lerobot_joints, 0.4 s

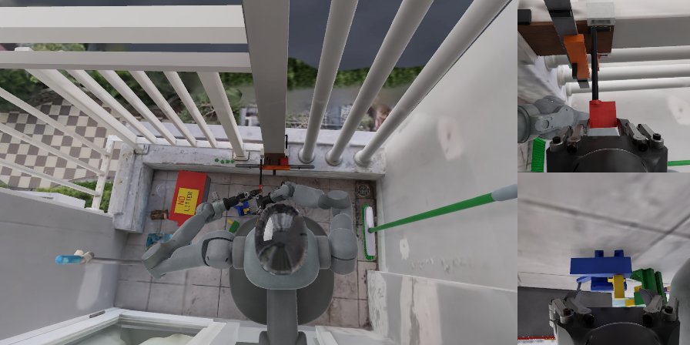R joints -20 80 -71 51 -149 -21 34, 256 200 65, -26 82 -51, -95 -30 1, 84. L joints 83 -32 -6 -98 -103 30 47, 301 113 343, 39 -92 0, -2 -1 100, 39. Camera -11 6 1834, 26 7 -96, 4 -100 -7
{"right_j1.pos": -20.2, "right_j2.pos": 80.1, "right_j3.pos": -71.4, "right_j4.pos": 50.8, "right_j5.pos": -149.2, "right_j6.pos": -20.6, "right_j7.pos": 33.7, "right_grip.pos": 87, "left_j1.pos": 83.4, "left_j2.pos": -31.9, "left_j3.pos": -6.0, "left_j4.pos": -97.5, "left_j5.pos": -103.3, "left_j6.pos": 29.8, "left_j7.pos": 47.3, "left_grip.pos": 40}

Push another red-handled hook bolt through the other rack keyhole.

{"right_j1.pos": -20.2, "right_j2.pos": 80.1, "right_j3.pos": -71.4, "right_j4.pos": 50.8, "right_j5.pos": -149.2, "right_j6.pos": -20.6, "right_j7.pos": 33.7, "right_grip.pos": 87, "left_j1.pos": 78.9, "left_j2.pos": -29.5, "left_j3.pos": 0.0, "left_j4.pos": -97.4, "left_j5.pos": -106.8, "left_j6.pos": 28.4, "left_j7.pos": 47.4, "left_grip.pos": 0}
